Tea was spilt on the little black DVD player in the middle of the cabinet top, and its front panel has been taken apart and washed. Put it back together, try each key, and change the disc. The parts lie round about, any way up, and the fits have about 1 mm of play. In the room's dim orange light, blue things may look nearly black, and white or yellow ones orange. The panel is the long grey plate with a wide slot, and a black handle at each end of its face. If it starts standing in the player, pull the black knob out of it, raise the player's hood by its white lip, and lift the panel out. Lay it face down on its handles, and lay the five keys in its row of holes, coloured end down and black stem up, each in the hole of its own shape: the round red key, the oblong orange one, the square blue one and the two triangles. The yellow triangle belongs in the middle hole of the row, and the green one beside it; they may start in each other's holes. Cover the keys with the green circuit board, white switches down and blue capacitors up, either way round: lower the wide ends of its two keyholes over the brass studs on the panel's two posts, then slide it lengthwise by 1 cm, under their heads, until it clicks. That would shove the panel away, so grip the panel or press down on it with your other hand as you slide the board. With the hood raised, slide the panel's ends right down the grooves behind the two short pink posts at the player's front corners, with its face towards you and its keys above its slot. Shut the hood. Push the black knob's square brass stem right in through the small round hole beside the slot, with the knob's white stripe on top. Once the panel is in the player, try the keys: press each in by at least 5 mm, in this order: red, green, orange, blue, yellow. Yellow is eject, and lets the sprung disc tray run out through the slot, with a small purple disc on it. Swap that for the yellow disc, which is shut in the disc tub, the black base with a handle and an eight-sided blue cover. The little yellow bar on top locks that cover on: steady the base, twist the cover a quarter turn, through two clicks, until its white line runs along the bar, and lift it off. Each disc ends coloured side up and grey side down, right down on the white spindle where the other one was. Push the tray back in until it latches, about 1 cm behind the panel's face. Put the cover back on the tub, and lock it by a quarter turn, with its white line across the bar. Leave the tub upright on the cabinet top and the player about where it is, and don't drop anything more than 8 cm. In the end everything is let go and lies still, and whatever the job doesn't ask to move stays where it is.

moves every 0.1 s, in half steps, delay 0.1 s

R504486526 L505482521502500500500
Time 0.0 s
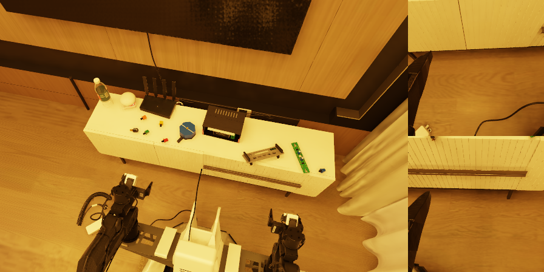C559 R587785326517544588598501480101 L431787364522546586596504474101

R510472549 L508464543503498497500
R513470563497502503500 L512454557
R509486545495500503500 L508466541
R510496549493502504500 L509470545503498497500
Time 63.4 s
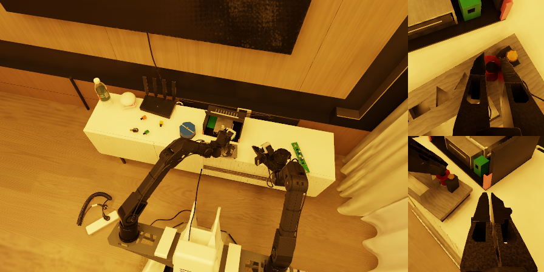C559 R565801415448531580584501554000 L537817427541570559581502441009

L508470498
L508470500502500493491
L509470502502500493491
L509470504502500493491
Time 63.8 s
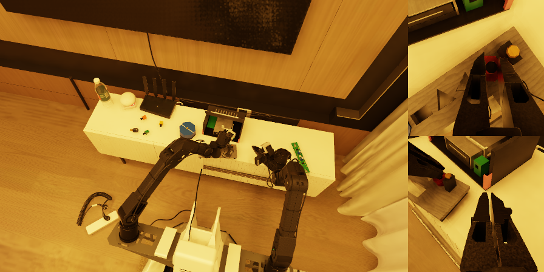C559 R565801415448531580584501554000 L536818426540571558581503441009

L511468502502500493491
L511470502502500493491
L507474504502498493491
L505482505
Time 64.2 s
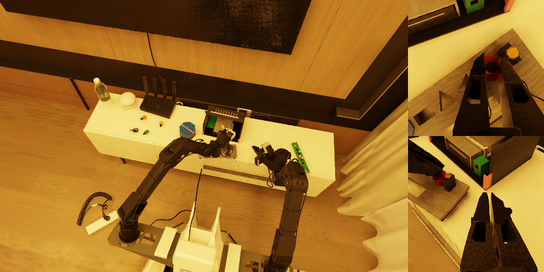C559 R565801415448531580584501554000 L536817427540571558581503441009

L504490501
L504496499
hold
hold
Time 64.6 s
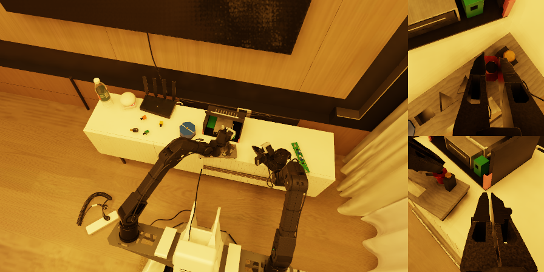C559 R565801415448531580584501554000 L536815427541570559581502441009

hold
L496502501
L492508500
L494512499
L495520497
L498516499
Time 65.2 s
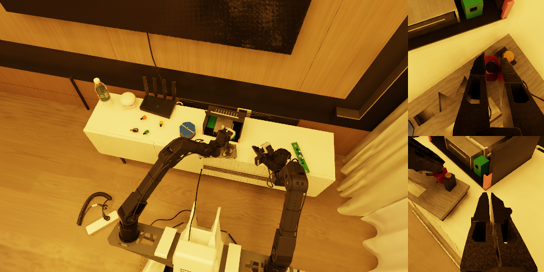C559 R565801415448531580584501554000 L536815427542569559581501442009

L498516499
L500514498
L498512500
L498512500
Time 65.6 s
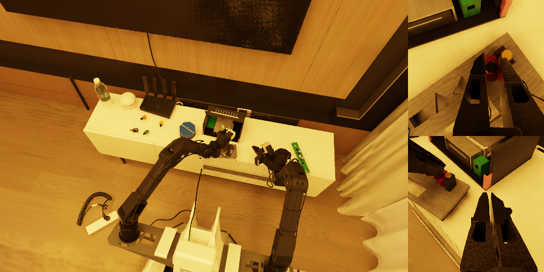C559 R565801415448531580584501554000 L537816427542569559581501441009

L498512500
L498512500
L498514499
L498514499
L496512499
L496510499
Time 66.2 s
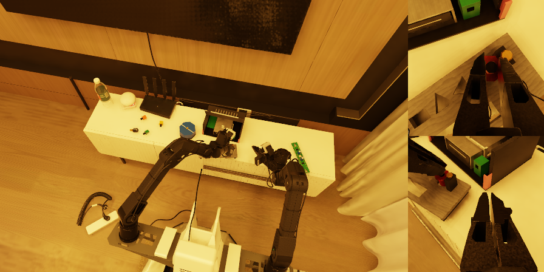C559 R565801415448531580584501554000 L537816427543568559581500441009

L496510499
L496508499
L496508499
L496508499
L496508499
L498508499
L498508499
L498506499
L498508499
L498506499
L498506499
L498506499
L497500497
L498492492
L499488494
L499484494
L503480495
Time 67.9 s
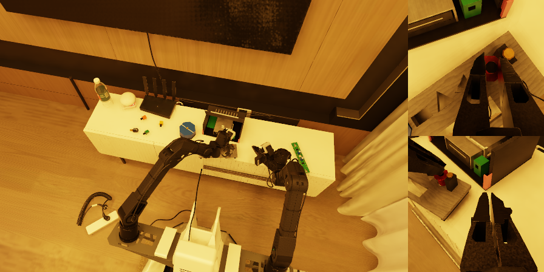C559 R565801415448531580584501554000 L537816427542569559581501441009

L505478497
L510472500
L511472502502500493491
L511472502502500493491
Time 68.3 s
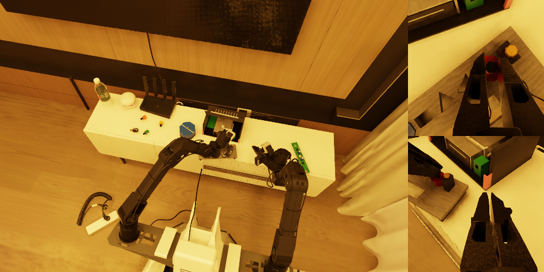C559 R565801415448531580584501554000 L535817426540571558581503441009

L511470502502500493491
L511470503504500493491
L509476502502500493491
L505482503
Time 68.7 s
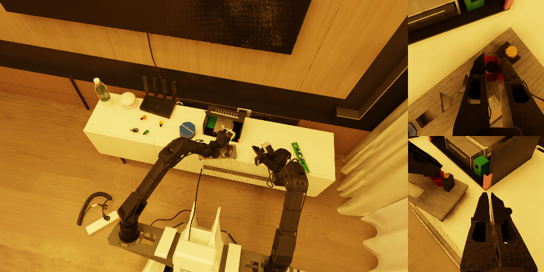C559 R565801415448531580584501554000 L535816426540571558581502441009

L503490503
L504494501
L502496501
hold
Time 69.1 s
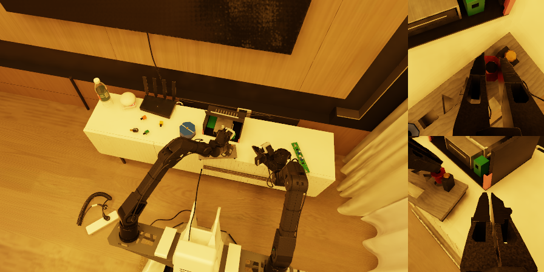C559 R565801415448531580584501554000 L536815427541570558581502441009

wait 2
L499504496
L498508492
L496514493
L495520495
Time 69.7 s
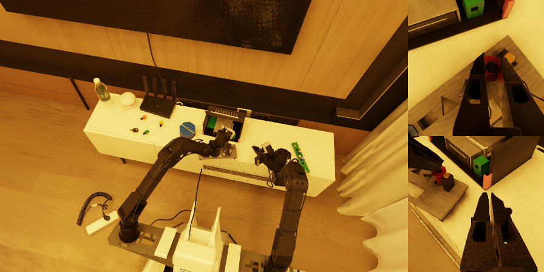C559 R565801415448531580584501554000 L536815427542569559581501441009

L494516499
L496514501
L498514499499500504491
L498512500
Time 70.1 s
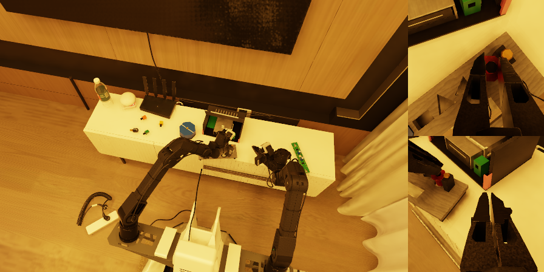C559 R565801415448531580584501554000 L536816426543569559581500441009

L498512500
L496512501
L498514499
L498514499
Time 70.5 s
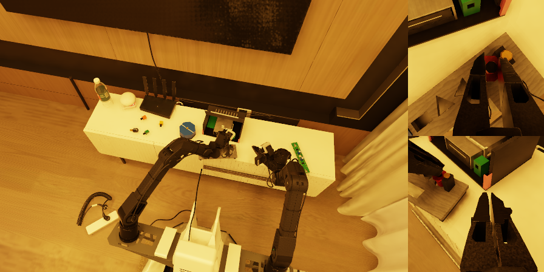C559 R565801415448531580584501554000 L537816426543568559581500441009

L497514497
L495514497
L495512497
L497512497
L497512497
L497510497
L497510497
L498510499
L498508499
L498508499
L497508497
L498508499
L498508499
L498506499
L498506499
L498506499
L498506499
L498506499
L498506499
L498506499
L498506499
L498504499
L498504499
L501500498
L507494496
L506488499
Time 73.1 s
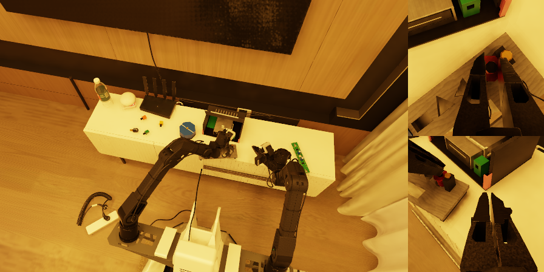C559 R565801415448531580584501554000 L537816426542569559581501441009

L506482501
L504480499
L503478495
L503478497
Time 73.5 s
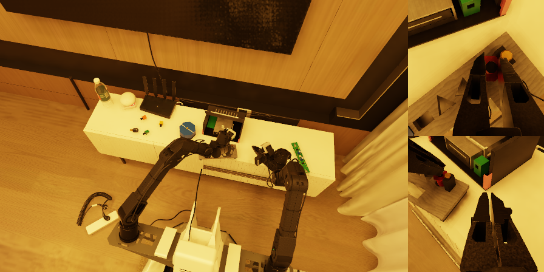C559 R565801415448531580584501554000 L537816426541570558581502441009

L503478497
L504478499502500493491
L506480499502500493491
L506478501503500495491
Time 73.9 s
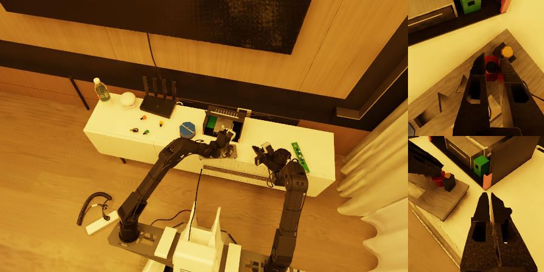C559 R565801415448531580584501554000 L536816426541570558581502441009

L506480501
L506480501
L505482505
L503482505
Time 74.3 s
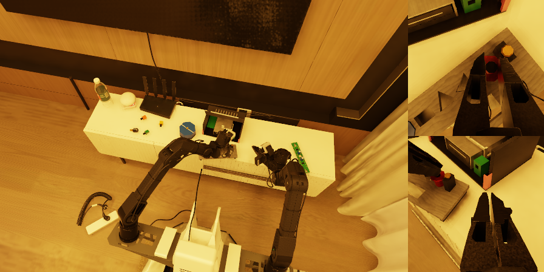C559 R565801415448531580584501554000 L536816426541570558581502441009

L503484505
L503488505
L501490506
L501494504
L501494504
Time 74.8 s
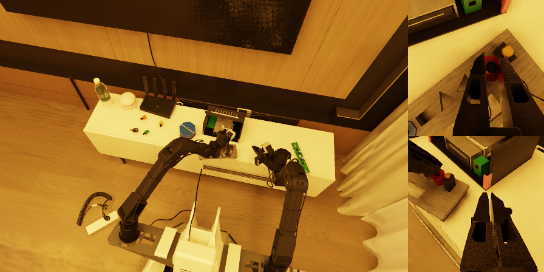C559 R565801415448531580584501554000 L536815426541570559581502441009

L502496501
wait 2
L497502503
L495506505
L497508503
L498508499
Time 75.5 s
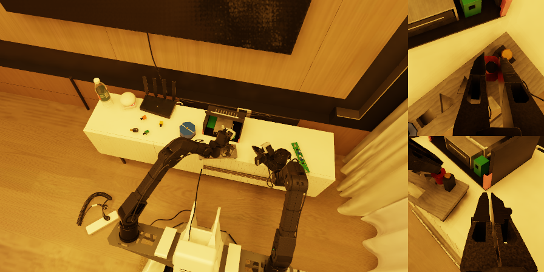C559 R565801415448531580584501554000 L536815426542569559581501441009

L498508499
L498506499
L498504500
hold
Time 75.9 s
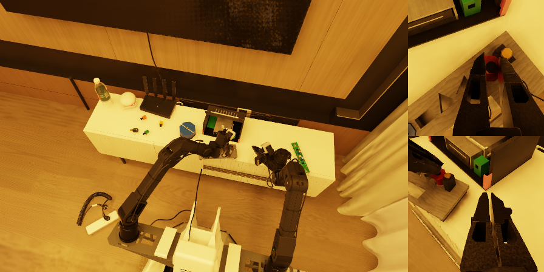C559 R565801415448531580584501554000 L536815426542569559581501441009

hold
hold
L498500500
L496500501
L496502501
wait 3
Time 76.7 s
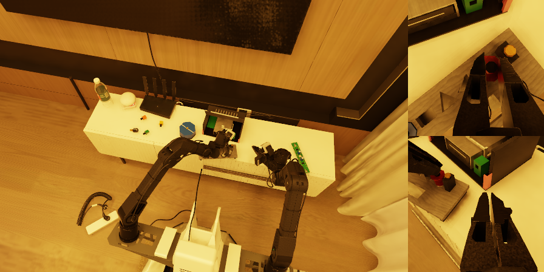C559 R565801415448531580584501554000 L536816426542569559580501441009

hold
L502502500
L501508498
L501510498
L501512498
L500510500
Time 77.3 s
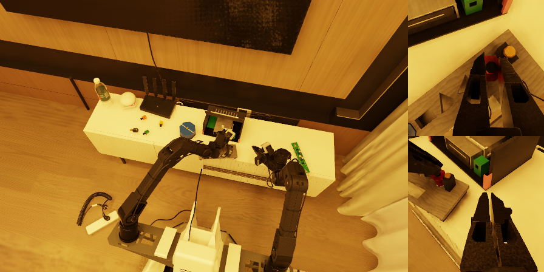C559 R565801415448531580584501554000 L536816426542569559581501441009

L500506500
L500504498
hold
hold
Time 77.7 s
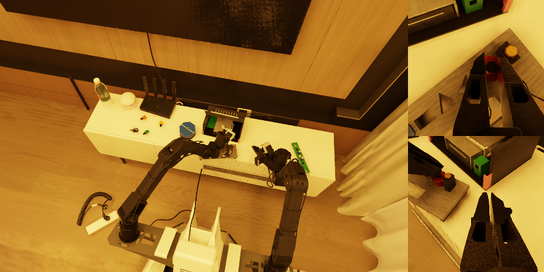C559 R565801415448531580584501554000 L536817426542569559581501441009

hold
hold
L502506500
L502512500
L500516500
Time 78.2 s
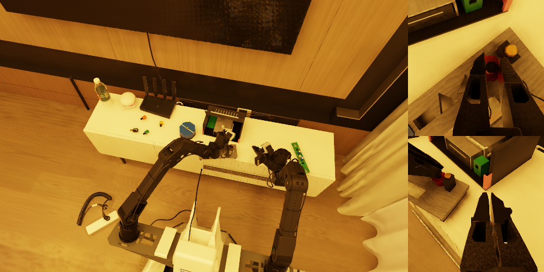C559 R565801415448531580584501554000 L536818426542569559581501441009

L500518500
L500512498
L500508498
L500504500498500500514
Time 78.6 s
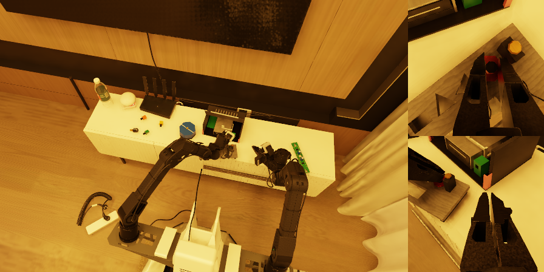C559 R565801415448531580584501554000 L536820426542569559581501441009

L500502500498500500505
hold
hold
hold
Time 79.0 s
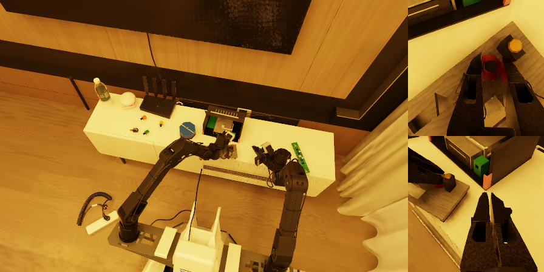C559 R565801415448531580584501554000 L536821426542569558580501441014

hold
hold
L491476488
L483450473499498496500
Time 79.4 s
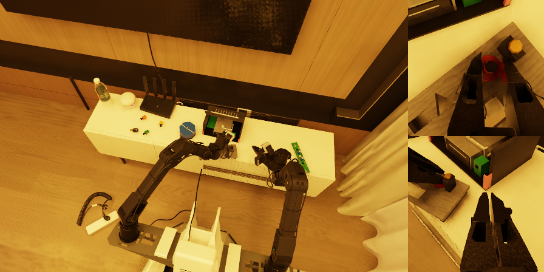C559 R565801415448531580584501554000 L536820426542570558581501441014

L487450479
L471462489493490489500
L446476499486480483500
L435482501483478481506
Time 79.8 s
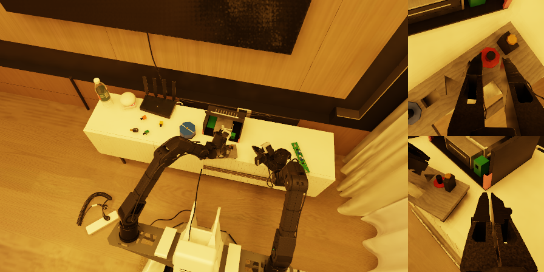C559 R565801415448531580584501554000 L530812422543570557584491447014

L431480513485474479506
L436486509483474479500
L438492509483476479500
L439494511483476479500
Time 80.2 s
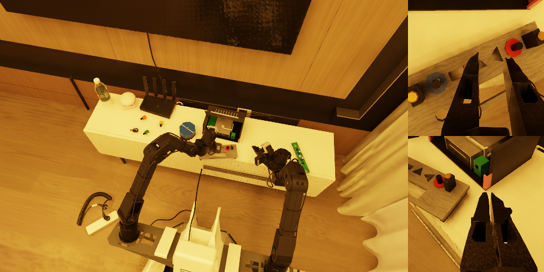C559 R565801415448531580584501554000 L519809424543570557589474463019

L437496511483474481500
R479510505489510497520 L437498511483474481500
R460522512478522493520 L439498511483476479500
R436524509474522494514 L437500511483476479500
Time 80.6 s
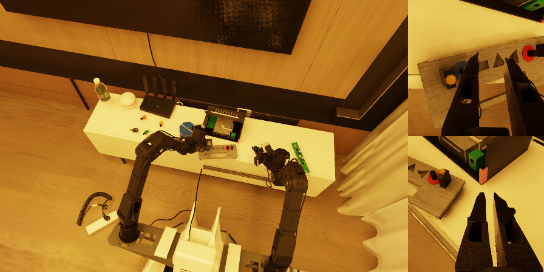C559 R565804415455537581588501548011 L508809427544571555589457484019

R431520511476522495500 L437500511483474481500
R432522510476522493500 L439502511483474481500
R433524512476522493500 L439502511483474479500
R431526513476524493500 L437502511481474480500
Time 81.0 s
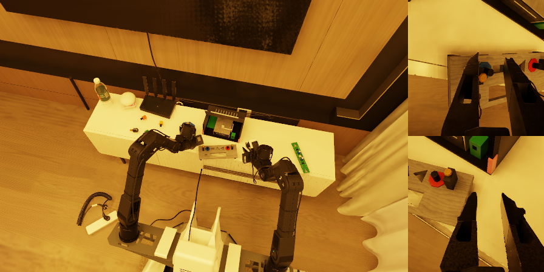C559 R555809417473554580595503530019 L496809429545571554582443506019

R431530511476524493500 L437502511481474482500
R431530511476524493500 L437502511482474484500
R432532510476524493500 L438504509481474482500
R450522508486512495500 L438506509481474482500
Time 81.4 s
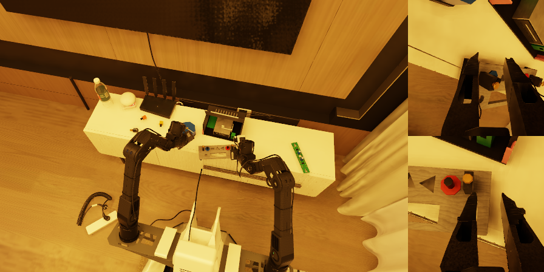C559 R545814420493568573600501509019 L485809431546572553570434529019

R472512503 L436506509481474482500
R491508498 L437504511481474482500
R500504498 L437504511482472484500
L437506511482472484500
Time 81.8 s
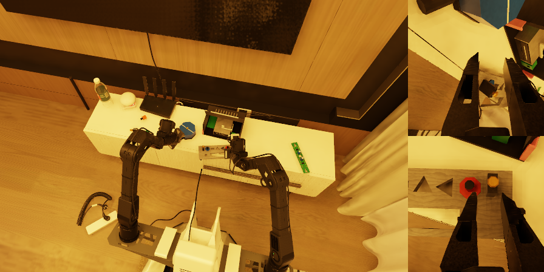C559 R540815420495570571600500507019 L473810434547572551553431550019

L438506509481474482500
L436508509479474482500
L437510511480474484500
L437508513480472484500
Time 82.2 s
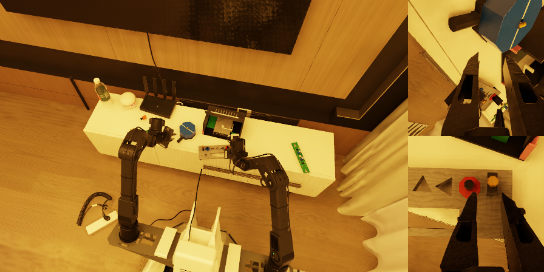C559 R540816420495571571600500507019 L462811436547573549532434567019

L440506515482472484500
L439506513482474484500
L439508513481474482500
L437510513479472482500
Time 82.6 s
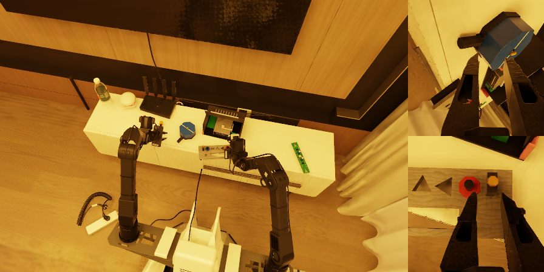C559 R540816420495571571600500507019 L451813438548574548510441580019

L437510513480472484500
L438508515482472484500
L438508515482472484500
L437512513480472484500
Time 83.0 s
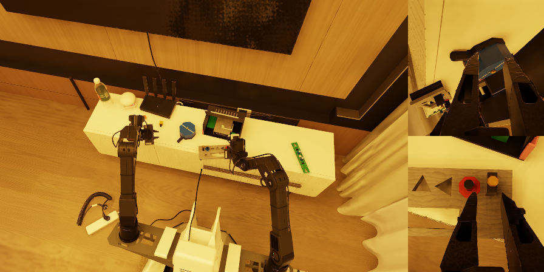C559 R540816420495571571600500507019 L439814440548574546487454588019

L439514513480474484500
L440514515480474484500
L438516515480472484500
L442516514482474486500
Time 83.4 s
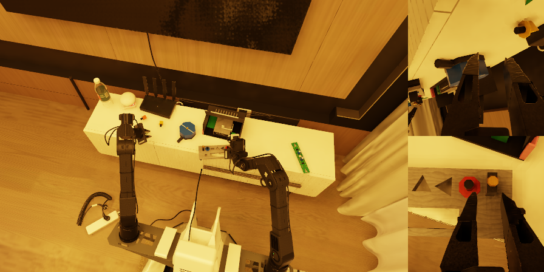C559 R540816420495571571600500507019 L427817442549575544465470589019

L451516510485478489500
L461514509487484491500
L479508505494492493500
L483506506495492495500
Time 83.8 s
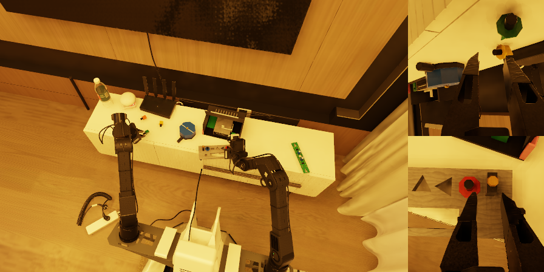C559 R540816420495571571600500507019 L419820444549576543451483586019

L484506504495490495500
L481504505495492497500
L482506502495494497500
L484504504495494495500
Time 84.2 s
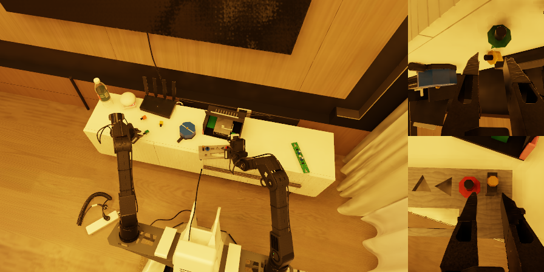C559 R540816420495571571600500507019 L415821445549576543446487583019

L486504503495492495500
L484506504495492497500
L490504502
L496502501
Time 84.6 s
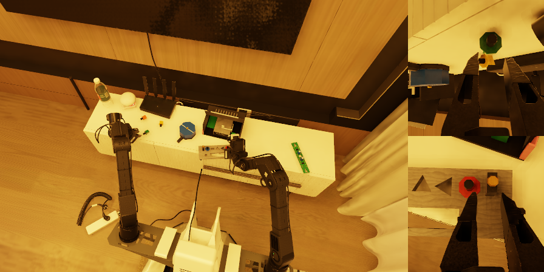C559 R540816420495571571600500507019 L413822446549576543442491581019

hold
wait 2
R503512512500502502496 L510512508492500494500
R505520521 L518520514487500491500
R506526523 L521524518488502493500
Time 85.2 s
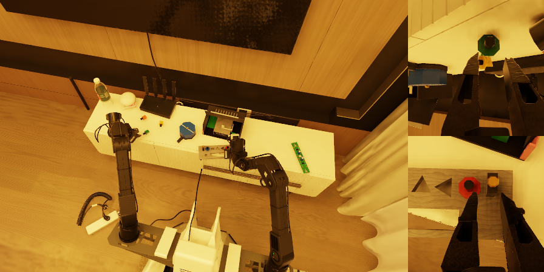C559 R540817421495570571600500506017 L412823446550576541440495580019

R506518515 L517514510495502495500
R501516512 L514510509
R499514513 L510512508
R499514513 L512514507
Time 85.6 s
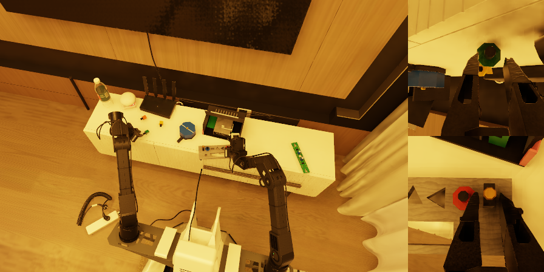C559 R541820424496570571600501505015 L415825448552576538440501580019

R501514512 L512516505
R501514512 L512514507
R500512510 L510512506
R500510508 L507510504
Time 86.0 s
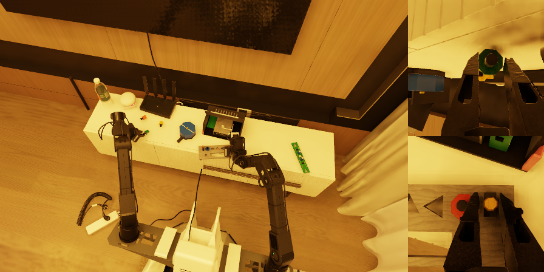C559 R541822426496570571600501505015 L416828449552576538440501580019

R499508506 L505506505
R501504504498500500484 L505504505500502502480
R500502502498500500484 L505502503500502502480
R500500502500500500490 L504500501500502500491
